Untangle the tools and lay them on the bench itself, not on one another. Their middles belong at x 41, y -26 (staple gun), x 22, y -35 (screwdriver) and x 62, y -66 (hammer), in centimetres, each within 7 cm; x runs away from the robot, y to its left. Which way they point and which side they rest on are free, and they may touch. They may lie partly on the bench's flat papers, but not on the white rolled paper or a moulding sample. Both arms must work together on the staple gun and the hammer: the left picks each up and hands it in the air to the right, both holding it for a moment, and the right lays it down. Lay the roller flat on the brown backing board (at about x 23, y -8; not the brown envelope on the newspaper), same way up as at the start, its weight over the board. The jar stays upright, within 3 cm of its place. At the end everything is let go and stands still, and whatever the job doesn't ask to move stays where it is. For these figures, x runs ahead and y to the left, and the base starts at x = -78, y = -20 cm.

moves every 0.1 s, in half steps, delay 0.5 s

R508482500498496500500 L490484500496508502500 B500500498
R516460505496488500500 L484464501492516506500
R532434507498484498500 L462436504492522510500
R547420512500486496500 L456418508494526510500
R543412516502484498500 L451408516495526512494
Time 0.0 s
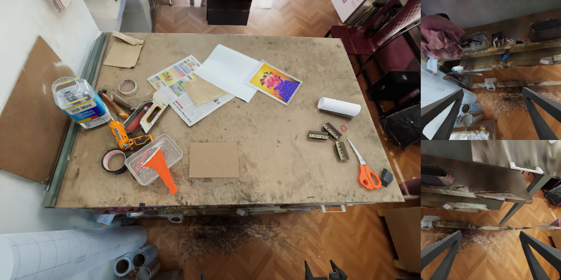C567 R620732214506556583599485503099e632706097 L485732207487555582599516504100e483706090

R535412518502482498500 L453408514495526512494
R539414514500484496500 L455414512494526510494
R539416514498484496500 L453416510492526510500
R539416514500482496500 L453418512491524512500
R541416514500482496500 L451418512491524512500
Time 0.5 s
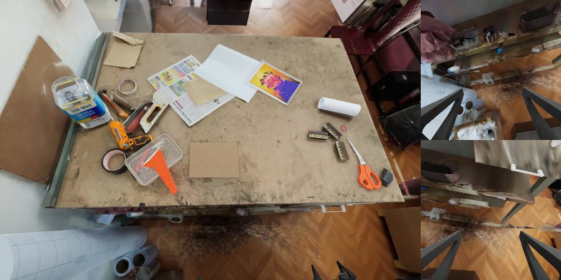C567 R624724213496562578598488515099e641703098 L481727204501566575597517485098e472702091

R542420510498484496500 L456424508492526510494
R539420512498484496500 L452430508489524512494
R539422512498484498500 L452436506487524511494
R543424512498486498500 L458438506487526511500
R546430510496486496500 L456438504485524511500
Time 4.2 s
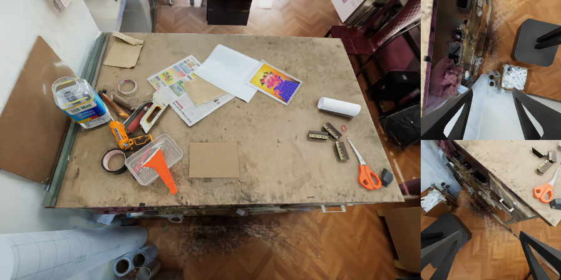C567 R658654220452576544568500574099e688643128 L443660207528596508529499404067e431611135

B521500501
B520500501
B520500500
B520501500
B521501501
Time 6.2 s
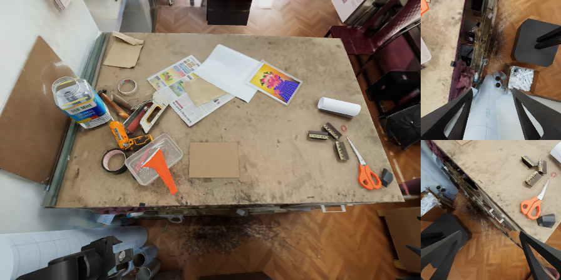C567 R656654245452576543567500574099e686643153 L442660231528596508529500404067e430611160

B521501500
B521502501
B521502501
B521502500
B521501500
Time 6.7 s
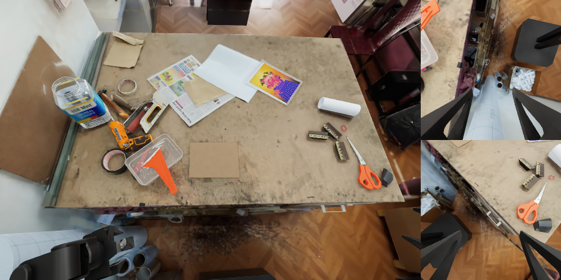C567 R656654251452576543567500574099e686643160 L441660237528596508529500404067e429611166

B521501501
B521501501
B521501501
B521501500
B521501500
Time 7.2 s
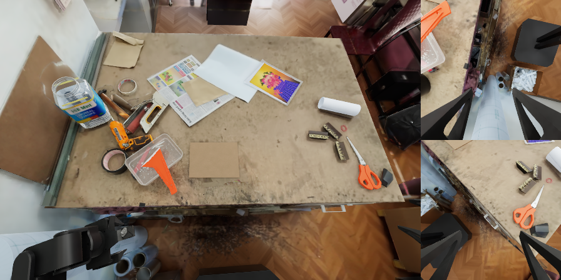C567 R655654258452576543567500574099e685643166 L441660243528596508529500404067e429611172

B521501501
B521502501
B521502500
B520502500
B520501501
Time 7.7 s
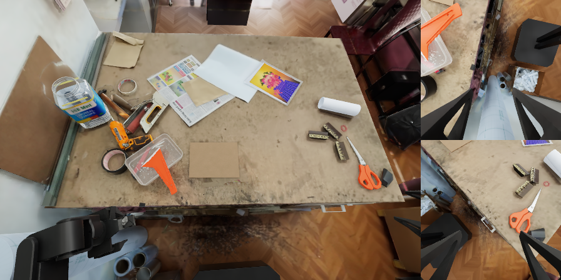C567 R655654264452576543567500574099e685643172 L440660249528596508529500404067e428611178

B520501501
B521501501
B521501501
B521501500
B521501500
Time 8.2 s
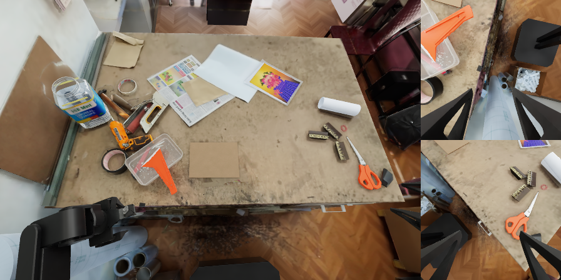C567 R654654270452576543567500574099e685643178 L440660255528596508529500404067e428611184

B521501501
B521502501
B521502501
B521502501
B521501500
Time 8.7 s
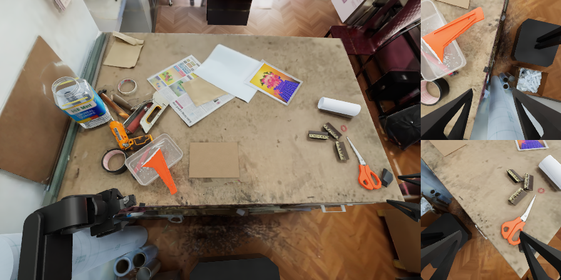C567 R654654276452576543567500574099e684643185 L439660261528596508529500404067e427611190

B521501500
B521501501
B521501501
B521501500
B521501500
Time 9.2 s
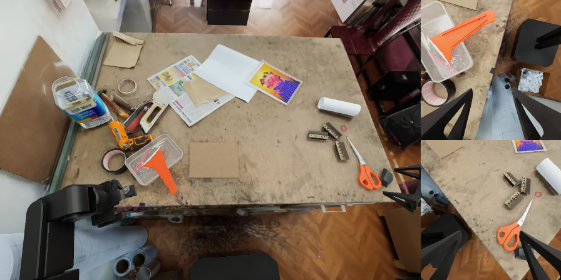C567 R653654283452576543567500574099e684643191 L439660267528596508530500404067e427611196

B520502501
B520502501
B520502500
B521501501
B521501501
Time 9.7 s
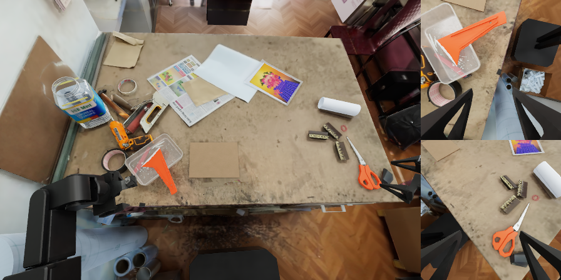C567 R653654289452576543567500574099e683643197 L438660273528596508530500404067e426611202

B521501500
B521501501
B521501501
B521501500
B521502500
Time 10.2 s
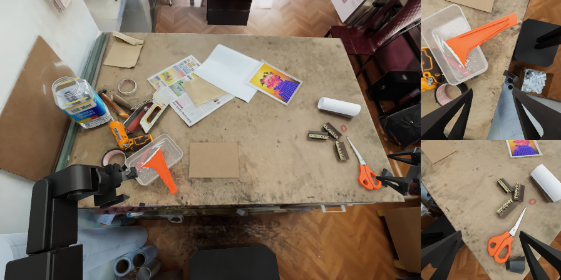C567 R652654295452576543567500574099e683643204 L437660279528596508530500405067e426611208

B521502501
B521502501
B521501501
B521501500
B521501500
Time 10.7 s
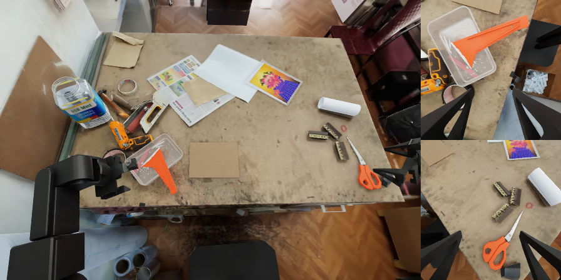C567 R651654302452576543567500575099e682643210 L437660285528596508530500405067e425611214

B521501501
B521501501
B520501501
B520502500
B520502500
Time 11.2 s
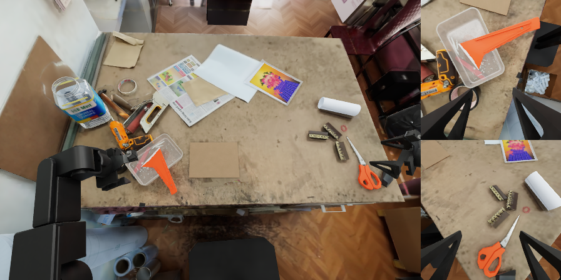C567 R651654308452576543567500575099e682643216 L436660291528596508530500405067e425611220

B521502501
B521501501
B521501500
B521501501
B521501501
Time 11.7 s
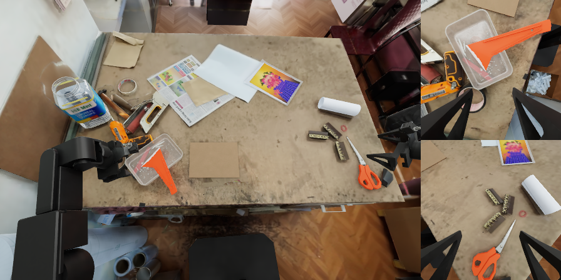C567 R650654314452576543566500575099e681643223 L436660297528596508530500405067e424611226

B521501500
B521501500
B521502501
B521502501
B521502500
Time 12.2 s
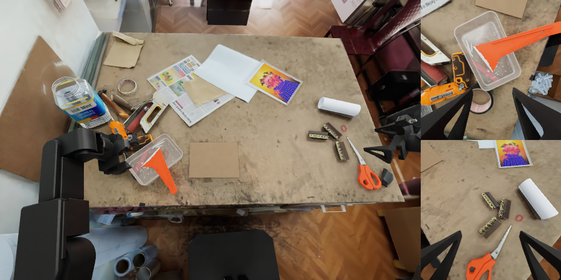C567 R649654320452576543566500575099e681643229 L435660303528596508530500405067e424611232

B521501501
B521501501
B521501501
B521501501
B521501500
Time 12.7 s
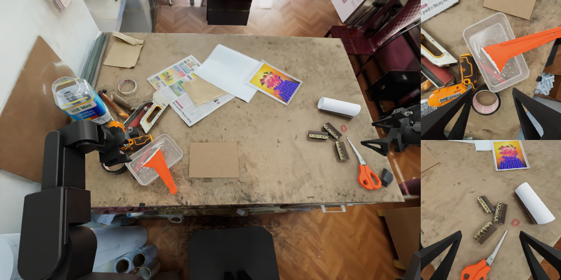C567 R649654327452576543566500575099e680643235 L434660309528596508530500405067e423611238

B520501500
B520502500
B520502501
B521502501
B521502501
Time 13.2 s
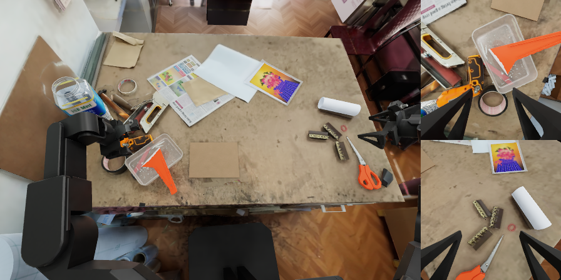C567 R648654332452576543566500575099e680643241 L434660315528596508530500405067e423611243

B521501501
B516501500
B511501500
B506501500
hold
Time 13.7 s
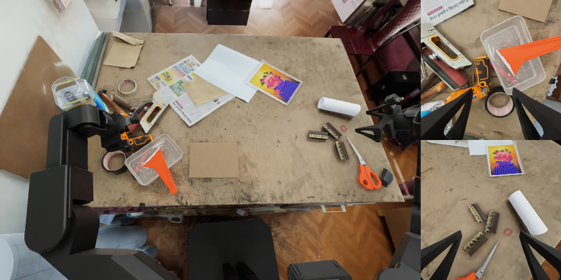C567 R647654339452576543566500575099e679643247 L433660321528596508531500405067e422611249

hold
hold
hold
L500518504500498504500
L499538508497498508500
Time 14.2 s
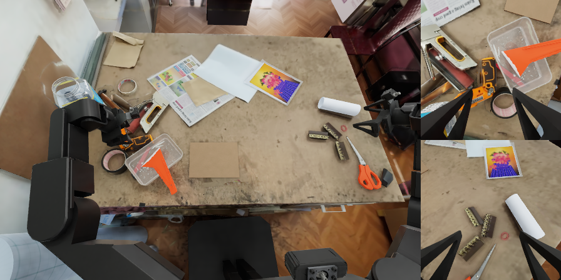C567 R647654343452576543566500575099e679643252 L433660325528596508531500405067e422611254

L507552511498500504500
L509560511494502506500
L511546511496502502500e511512517
L506534506498500504500e507496512
L500524502496500506500
L498514504
L504514506500500504500
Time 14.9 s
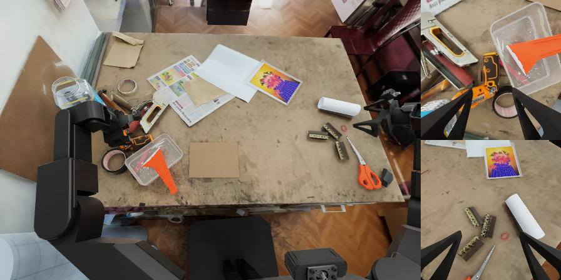C567 R647654343452576543566500575099e678643252 L431666326522597508532501405067e422615254

L506518506
L508524505e505498508
L510530503496502502500e507496512
L504522500494502506500
L506504506
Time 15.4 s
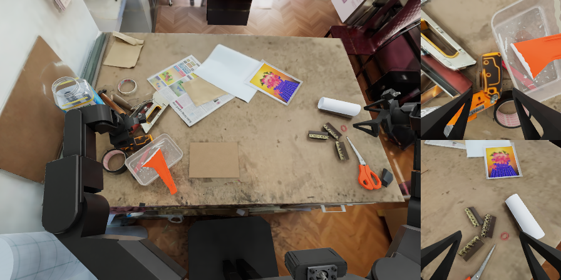C567 R647654343452576543566500575099e679643252 L431673327519598506532500405067e423617257

L506500506
hold
L504500502
L504500502
L504500502
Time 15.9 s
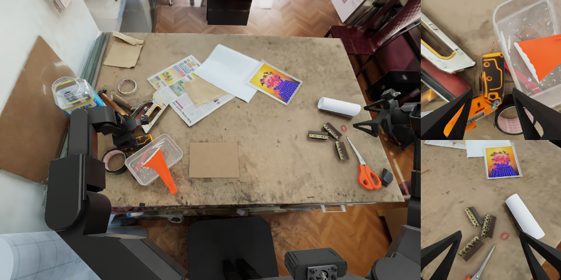C567 R647654343452576543566500575099e679643252 L432677328518598505532499405067e424617258

hold
L504500502
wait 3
L498516500500498500500
L498530500
L506526500
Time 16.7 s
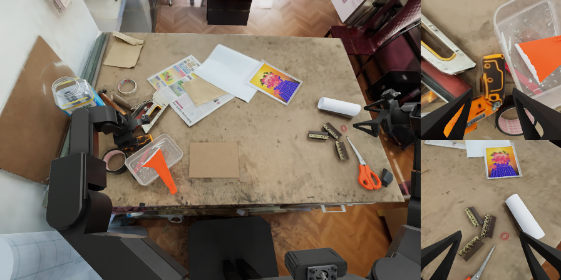C567 R647654343452576543566500575099e679643252 L432677329517598505532499405067e425617259

L504534496
L500528498
L502530496
L500524494
L500522494e498500498
L498522496e500498500
L496522494
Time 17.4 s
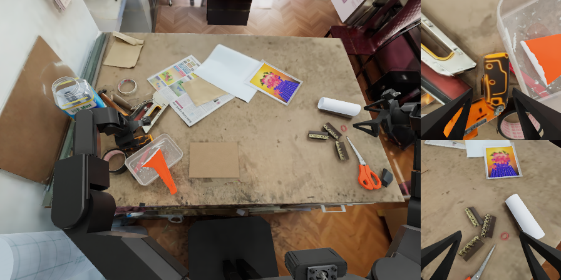C567 R647654343452576543566500575099e679643252 L431681330515599506532501405067e425620259

L498516498
L500514498
L502512496
L500512494
L498512494
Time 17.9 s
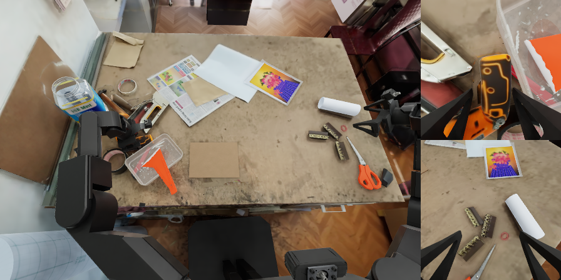C567 R647654343452576543566500575099e679643252 L432686329516598505532500405067e425623259

L500512494
L498512494e498496498
L500508494
L492504493498500504460
L498494500502498500460
L500494502502498498460
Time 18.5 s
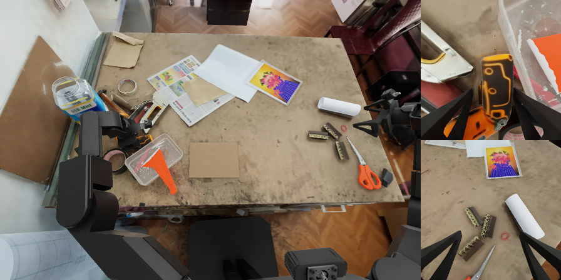C567 R647654343452576543566500575099e679643252 L431686330516599506532500405067e425623259

L502494500502502498460
L498496500502502500460
L500496502
hold
hold
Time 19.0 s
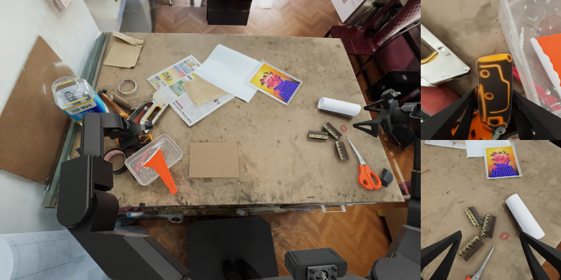C567 R647654343452576543566500575099e679643252 L432689329516599505533499406055e425623260

hold
hold
L500476500
L498456500
L496430504
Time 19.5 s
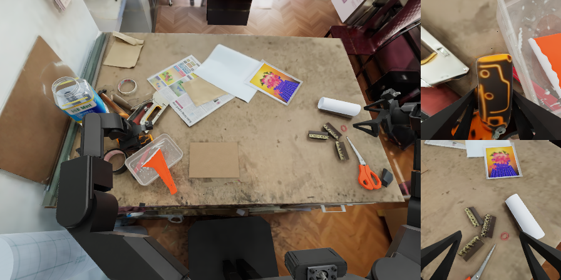C567 R647654343452576543566500575099e678643252 L432689329517598505532499405055e425623259

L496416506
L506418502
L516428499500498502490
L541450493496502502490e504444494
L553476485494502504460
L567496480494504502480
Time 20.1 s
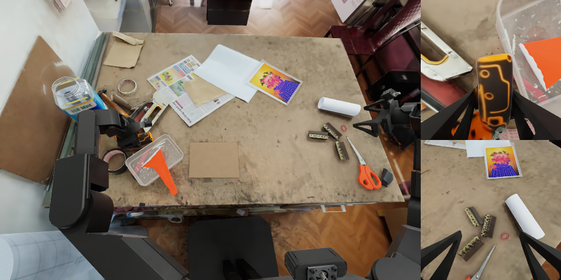C567 R647654343452576543566500575099e678643252 L433680329518598505532499405055e425617259

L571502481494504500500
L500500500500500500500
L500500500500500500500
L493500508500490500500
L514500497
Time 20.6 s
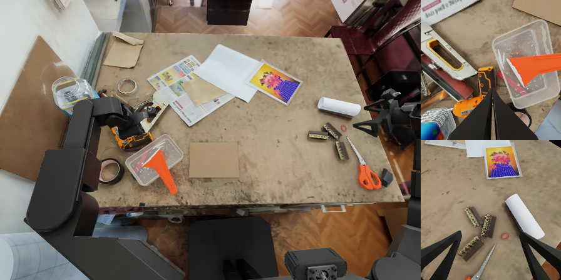C567 R647654343452576543566500575099e678643252 L442666329518598505534499406001e425605258

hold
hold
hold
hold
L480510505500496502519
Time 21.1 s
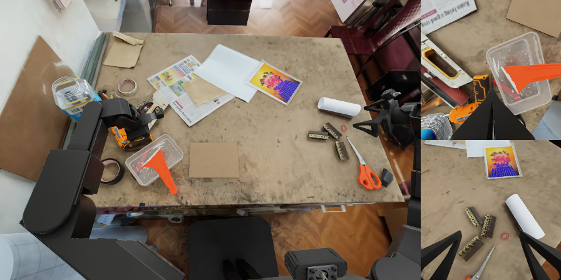C567 R647654343452576543566500575099e678643252 L447667328518598504534497406000e425604257

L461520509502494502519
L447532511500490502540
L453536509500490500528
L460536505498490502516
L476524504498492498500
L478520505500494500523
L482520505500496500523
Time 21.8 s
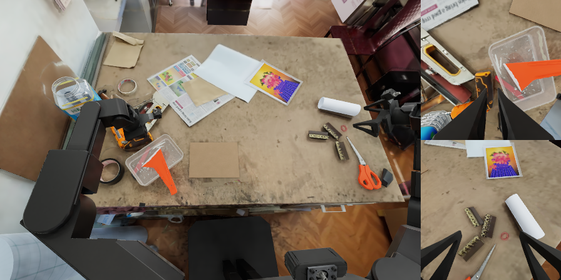C567 R647654343452576543566500575099e678643252 L444667328517598505534499406017e425604257

L486520503498498500514
L486520503
L492520505498498500500
L494520506
L492520505498496500500
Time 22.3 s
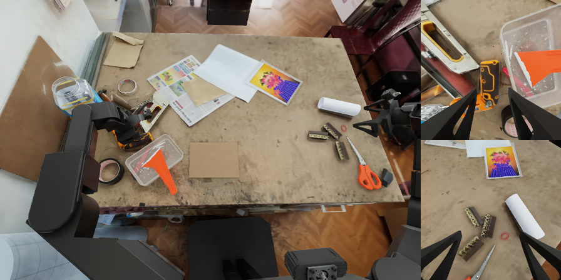C567 R647654343452576543566500575099e678643252 L435672330516598507540500408059e425608257

L496516504
L502514502
L504512502
L504512502
L504512502
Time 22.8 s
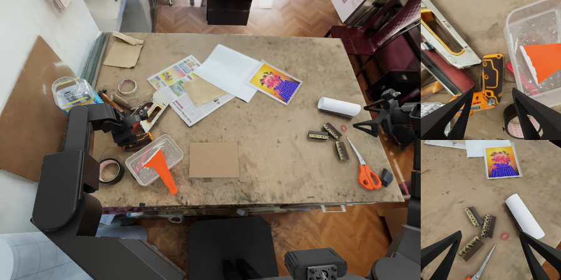C567 R647654343452576543566500575099e678643252 L431674330516598508542501409066e425609258

L506512502
L506510500
L502504500
hold
hold
hold
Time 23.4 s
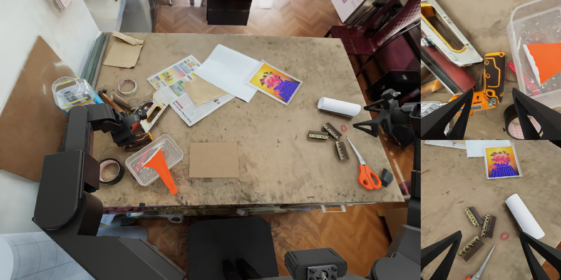C567 R647654343452576543566500575099e678643252 L430675330516598508543500410066e425610259

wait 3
L502518498
L502534498500502500500
L506532496
L506524498
L504518502
L502522498
L502518498
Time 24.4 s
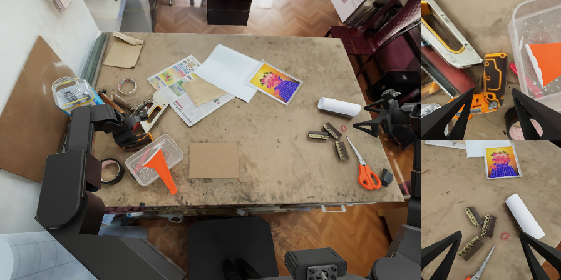C567 R647654343452576543566500575099e678643252 L430678330515599508543500410066e425611259

L502510502
L502510502
L500514500
L500516498
L502512500e504496506
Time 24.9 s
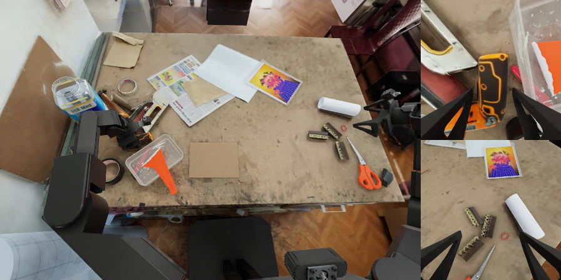C567 R647654343452576543566500575099e678643252 L431685330516599507542500409066e425615259

L502504502e504492506
L496500498
L496488504
L496488504
L496488504
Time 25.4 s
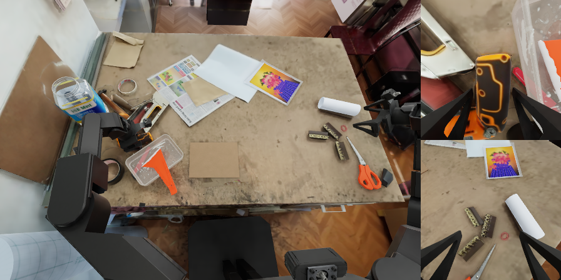C567 R647654343452576543566500575099e678643252 L431688330517598507542500409066e425617260

L496488504
L498490504502502502460
L498494502500502500460
L500498500500500500460
L500498502500498500460
L502498500500500500460
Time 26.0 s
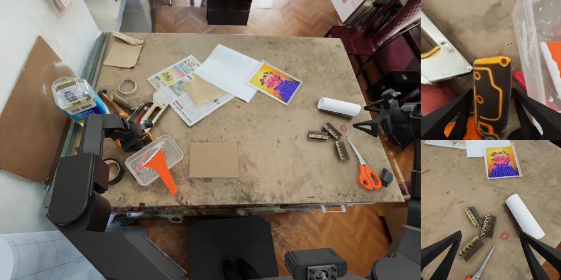C567 R647654343452576543566500575099e678643252 L432690330517598507542499409066e426617260

hold
hold
hold
hold
L500478500
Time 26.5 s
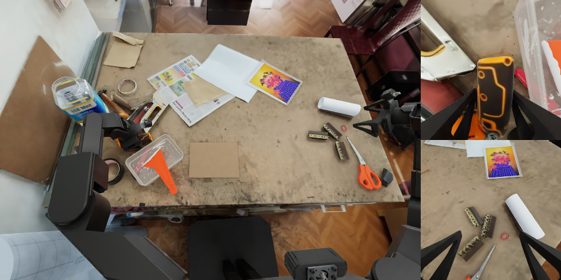C567 R647654343452576543566500575099e678643252 L431689330516599507542500409055e426616261

L500458500
L500432506
L500418506
L502418502
L504426496
L527442492
L547452491
L567472484502506498490
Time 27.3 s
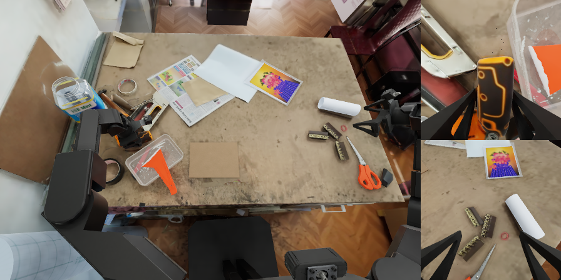C567 R647654343452576543566500575099e678643252 L433681330516599505541498409055e426612261

L573486485502506498490
L575494483502506498490
L575492483502506500490
L575490483502506500490
L577490485502506498490
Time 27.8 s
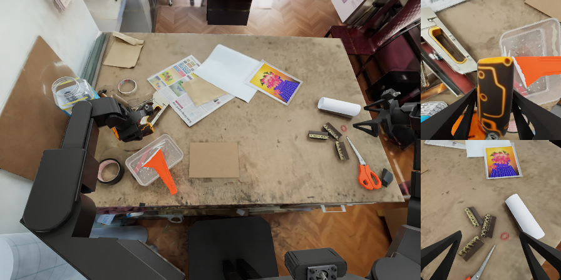C567 R647654343452576543566500575099e678643252 L439667330515599507543500410055e425603258

L575490487
L577492487
L581490487502506498490
L589490488502508498490
L589490488502508498490
